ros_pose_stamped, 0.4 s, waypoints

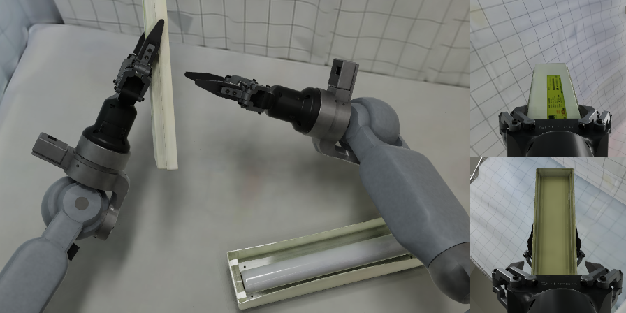R 484 104 271, -6 94 34, 55 31 -78, 102. L 531 157 324, 84 -27 48, -55 -32 78, 89. Camera 67 -35 990, 39 7 -92, 18 -98 0
right_pose: {position: {x: 0.4836, y: 0.1042, z: 0.2707}, orientation: {x: -0.543, y: -0.185, z: -0.218, w: 0.789}}
right_gripper: {position: 0.1018}
left_pose: {position: {x: 0.5314, y: 0.1568, z: 0.3238}, orientation: {x: 0.473, y: 0.192, z: 0.659, w: 0.552}}
left_gripper: {position: 0.0886}

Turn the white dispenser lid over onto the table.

right_pose: {position: {x: 0.4845, y: 0.1481, z: 0.2857}, orientation: {x: -0.543, y: -0.191, z: -0.217, w: 0.789}}
left_pose: {position: {x: 0.5313, y: 0.1568, z: 0.3239}, orientation: {x: 0.473, y: 0.193, z: 0.659, w: 0.552}}
left_gripper: {position: 0.0484}
